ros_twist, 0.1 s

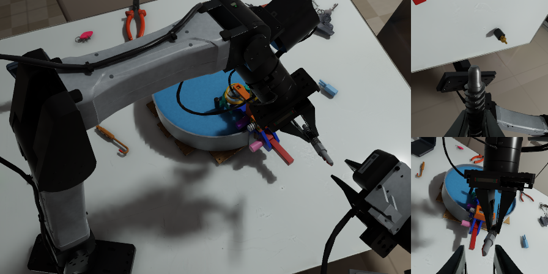R 109 -127 281, 69 62 -37, 72 -59 36, 24. L 214 -90 200, -24 -60 -77, 49 -76 43, 13. Camera -88 -1 737, 46 12 -88, 13 -99 -7

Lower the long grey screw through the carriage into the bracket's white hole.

right_twist: {linear: {x: 0.030, y: 0.001, z: -0.002}, angular: {x: -0.04, y: -0.03, z: -0.16}}
right_gripper: {position: 0.023}
left_twist: {linear: {x: 0.003, y: 0.008, z: 0.024}, angular: {x: -0.03, y: 0.10, z: 0.13}}
left_gripper: {position: 0.000}
